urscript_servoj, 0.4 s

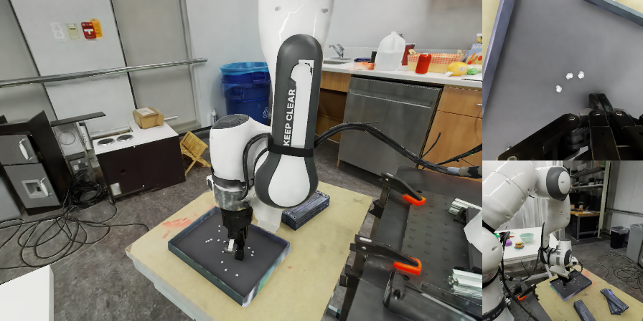R joints 12 47 2 -128 -23 176 16, 456 154 -94, 0 0 -100, -35 94 0, 4. Camera 180 489 398, 54 -70 -47, -81 -59 -4
servoj([0.2115, 0.8243, 0.0404, -2.2411, -0.3999, 3.0647, 0.2828])
rq_move(244)

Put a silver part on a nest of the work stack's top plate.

servoj([0.1539, 0.6898, 0.0710, -2.3376, -0.3885, 3.0229, 0.2586])
rq_move(255)
